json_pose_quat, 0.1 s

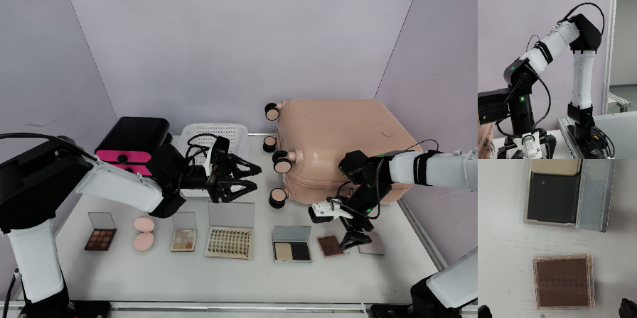R 204 -263 82, -13 34 -93, 99 12 -9, 88. L 196 -28 305, -24 -94 24, -97 24 0, 43. Camera -166 0 682, 75 1 -67, 1 -100 0
{"right": {"position": [0.204, -0.263, 0.082], "rotation": [0.164, -0.658, -0.730, -0.086], "gripper": 0.088}, "left": {"position": [0.196, -0.028, 0.305], "rotation": [0.620, 0.381, -0.486, 0.483], "gripper": 0.043}}

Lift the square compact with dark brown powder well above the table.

{"right": {"position": [0.210, -0.270, 0.082], "rotation": [0.138, -0.645, -0.744, -0.105]}, "left": {"position": [0.195, -0.027, 0.303], "rotation": [0.620, 0.379, -0.487, 0.484], "gripper": 0.041}}
